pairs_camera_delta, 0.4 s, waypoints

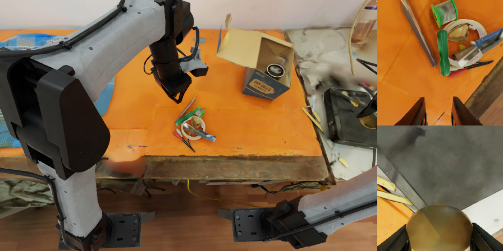R 538 -18 513, 0 40 92, 74 62 -27, 53. L -37 -84 509, 11 51 85, 55 68 -48, 25. Camera 567, 2 -41 -91

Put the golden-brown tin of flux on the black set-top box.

R: position x=+6 y=+13 z=+39 rotation rx=-0.8 ry=-0.6 rz=+1.8 grip=-41 | L: position x=+16 y=+14 z=+22 rotation rx=-2.2 ry=-2.3 rz=-0.7 grip=+3
